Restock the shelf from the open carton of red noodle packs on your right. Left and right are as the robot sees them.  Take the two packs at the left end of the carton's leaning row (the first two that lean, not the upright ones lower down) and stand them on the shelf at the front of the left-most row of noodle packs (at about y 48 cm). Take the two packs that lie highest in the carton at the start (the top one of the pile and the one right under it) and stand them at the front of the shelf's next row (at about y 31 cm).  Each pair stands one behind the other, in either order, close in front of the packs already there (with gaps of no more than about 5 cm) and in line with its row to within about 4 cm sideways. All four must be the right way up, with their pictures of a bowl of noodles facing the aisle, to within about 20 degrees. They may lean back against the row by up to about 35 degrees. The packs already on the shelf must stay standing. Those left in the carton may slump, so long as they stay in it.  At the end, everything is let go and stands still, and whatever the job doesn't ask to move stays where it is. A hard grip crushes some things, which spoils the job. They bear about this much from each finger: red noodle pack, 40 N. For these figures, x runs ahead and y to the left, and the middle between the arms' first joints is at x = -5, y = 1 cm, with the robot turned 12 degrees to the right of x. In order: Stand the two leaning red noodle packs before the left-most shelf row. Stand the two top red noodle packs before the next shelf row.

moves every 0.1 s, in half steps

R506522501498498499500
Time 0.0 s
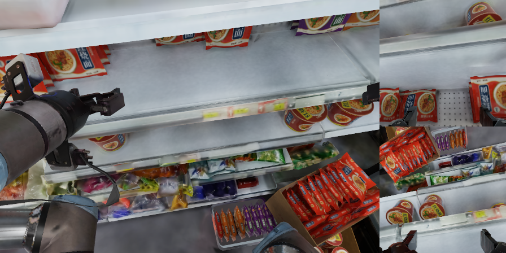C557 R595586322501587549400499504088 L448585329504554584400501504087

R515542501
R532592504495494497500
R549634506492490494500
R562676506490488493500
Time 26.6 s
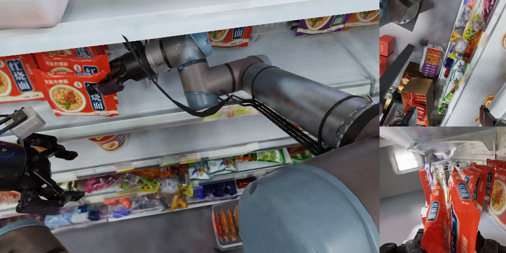C557 R425601350406532487493521598067 L442604287545587521458500591087

R273506471488492496490
R291506475490494497490
R309504479490494497490
R322504484490494497490
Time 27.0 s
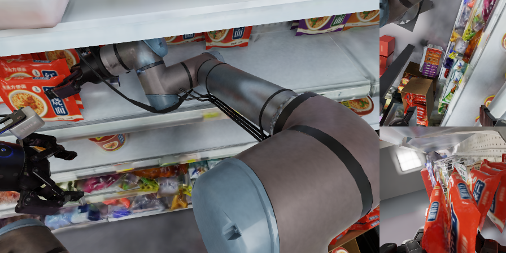C557 R400602347407532483491526596067 L442604287545587521458500591087

R332504487490494497490
R339502491490494497490
R343504493490494497490
R364502495490496497490
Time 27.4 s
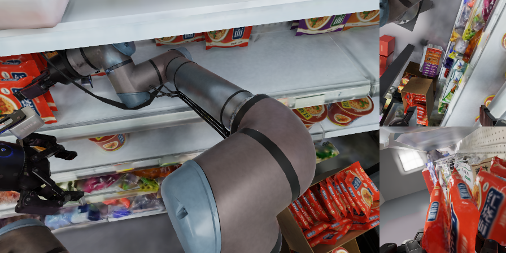C557 R383603346408533479489529595067 L442604287545587521458500591087

R386502496492496498490
R422502497495498497490
R452502497
R473502499
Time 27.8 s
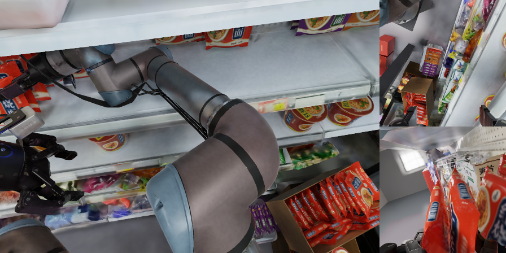C557 R370603346408533477488532594067 L442604287545587521458500591087

R488500501
R495500502
hold
hold
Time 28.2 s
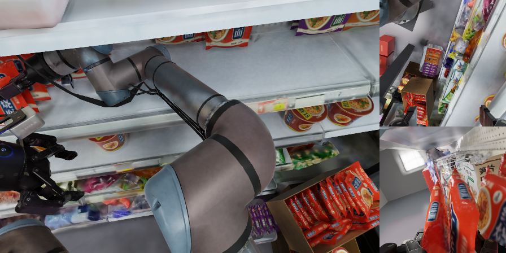C557 R368603346409533477488533594067 L442604287545587521458500591087

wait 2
R499500502
R501502503
R500502504
R499502506
R498502508
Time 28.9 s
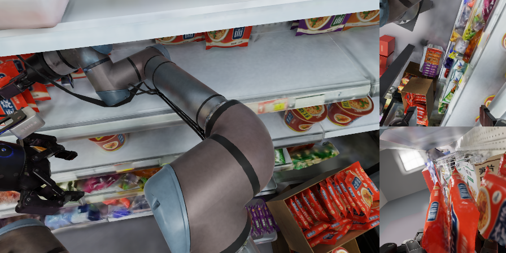C557 R368603346409533477488533594067 L442604287545587521458500591087

R498502508
R500502509
R500502509
R500502509
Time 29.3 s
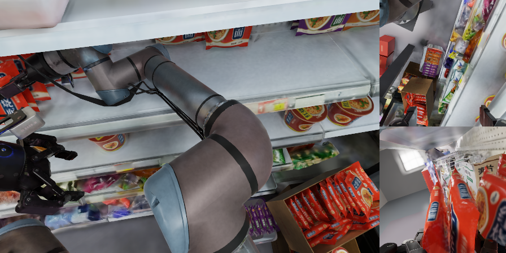C557 R368603347409533477488533594067 L442604287545587521458500591087

R500502509
R500502509
R500502509
R500502509
